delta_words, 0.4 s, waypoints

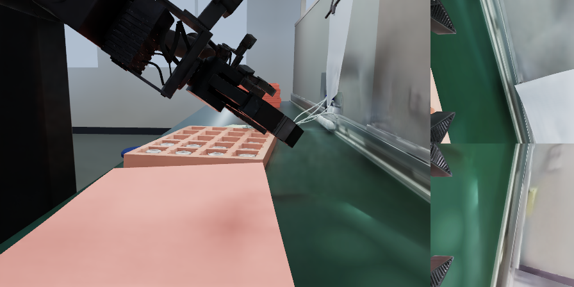R 106 91 524, 80 58 16, 19 1 -98, 103. L 197 79 1294, 73 57 -38, -46 1 -89, 103. Camera 239, 0 18 98, 100 0 0

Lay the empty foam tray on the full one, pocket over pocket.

R left 10 down 3 near 13 tipnear 2 ccw 4 tipleft 2 close 6 L left 13 down 4 near 23 tipaway 3 cw 3 tipleft 1 close 6
